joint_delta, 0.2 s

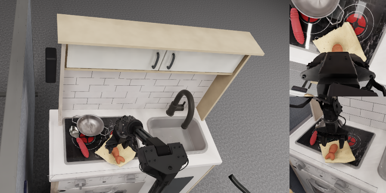R joints 4 4 36 2 48 -16, 258 24 57, 1 1 -100, 31 -95 -1, 52. Camera -203 242 891, 61 -32 -73, -19 -95 26

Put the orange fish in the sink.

R502545512501457513499
